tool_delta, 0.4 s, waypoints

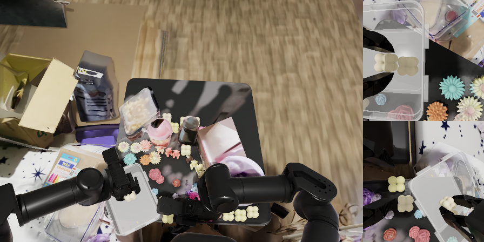R -28 1084 200, -44 90 5, 10 0 100, 68. L -196 1104 290, 1 100 1, 90 -1 43, 44. Camera 1137, 0 87 49, 100 -1 0

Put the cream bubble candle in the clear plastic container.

R497499521500500501501 L500500500500500500484
